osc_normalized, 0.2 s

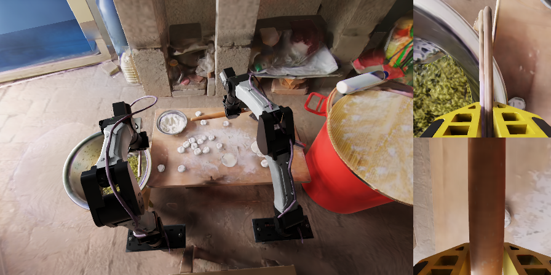R 494 -93 88, 26 0 -97, -96 -12 -25, 23. L 320 290 120, 28 1 -96, 11 -99 2, 7. Camera -130 49 852, 54 -3 -84, -7 -100 -1

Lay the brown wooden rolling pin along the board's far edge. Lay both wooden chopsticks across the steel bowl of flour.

[0.174, -0.012, -0.057, 0.013, -0.097, -0.140, 0.56, 0.280, -0.152, -0.025, 0.002, -0.015, -0.048, 0.93]
